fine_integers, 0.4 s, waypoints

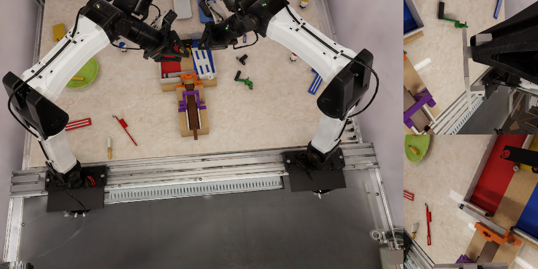R 329 -48 221, 13 65 -75, 38 -73 -57, 9. L 283 15 247, -14 -74 -66, -14 -65 75, 34. Camera -143 -11 912, 28 -2 -96, -8 -100 0
32933,-4775,22120,-24065,-4180,-3353,861,28336,1487,24653,22814,-2296,-871,3443

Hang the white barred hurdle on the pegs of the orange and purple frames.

32933,-4776,22120,-24065,-4180,-3353,0,28530,-1469,22024,22838,-2058,-721,3530
